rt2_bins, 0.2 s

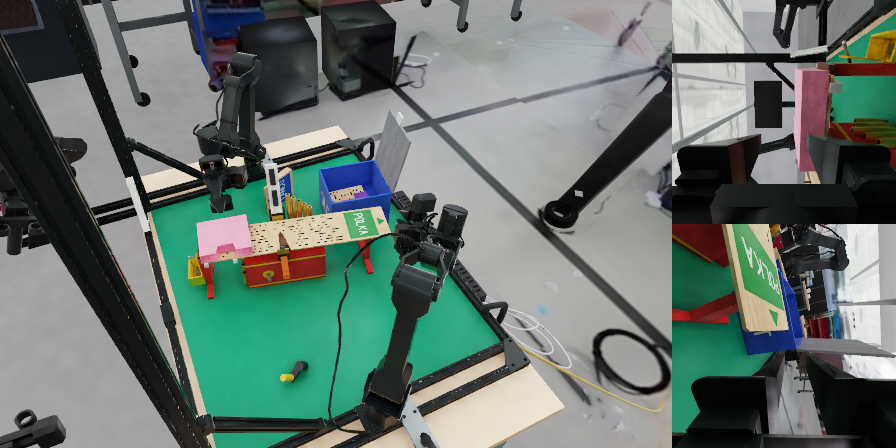R 257 -66 163, -9 97 -23, 26 25 93, 22. L -172 149 196, -18 -98 -2, 1 2 -100, 45. Camera -272 -810 1052, 29 64 -71, 91 -41 0

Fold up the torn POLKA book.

0 117 113 119 149 107 134 184 128 128 128 128 128 128 111
